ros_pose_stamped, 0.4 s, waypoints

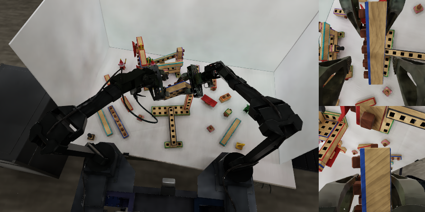R 335 -30 254, 3 70 -71, -93 -24 -28, 43. L 303 32 301, 39 -43 -81, -92 -26 -30, 65. Camera -197 31 996, 50 3 -87, 7 -100 1
right_pose: {position: {x: 0.3351, y: -0.0303, z: 0.2540}, orientation: {x: -0.761, y: 0.525, z: 0.204, w: 0.322}}
right_gripper: {position: 0.0431}
left_pose: {position: {x: 0.3035, y: 0.0322, z: 0.3013}, orientation: {x: 0.734, y: -0.606, z: 0.303, w: 0.043}}
left_gripper: {position: 0.0647}

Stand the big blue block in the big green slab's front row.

right_pose: {position: {x: 0.3312, y: -0.0268, z: 0.2580}, orientation: {x: -0.759, y: 0.523, z: 0.209, w: 0.326}}
right_gripper: {position: 0.0000}
left_pose: {position: {x: 0.3075, y: 0.0199, z: 0.2791}, orientation: {x: 0.733, y: -0.609, z: 0.298, w: 0.057}}
left_gripper: {position: 0.0651}
